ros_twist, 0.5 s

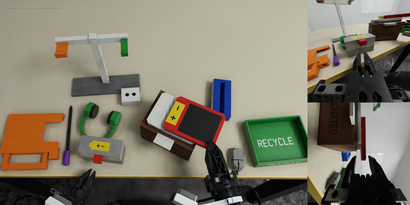R 254 -140 106, 98 19 0, 0 0 100, 34. L 218 141 33, 88 -47 0, -47 -88 0, 7. Camera 78 -9 677, 46 -1 -89, -1 -100 0

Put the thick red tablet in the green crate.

right_twist: {linear: {x: 0.023, y: 0.004, z: 0.006}, angular: {x: 0.01, y: 0.00, z: 0.06}}
right_gripper: {position: 0.020}
left_twist: {linear: {x: 0.000, y: 0.000, z: 0.000}, angular: {x: 0.00, y: 0.00, z: 0.00}}
left_gripper: {position: 0.006}
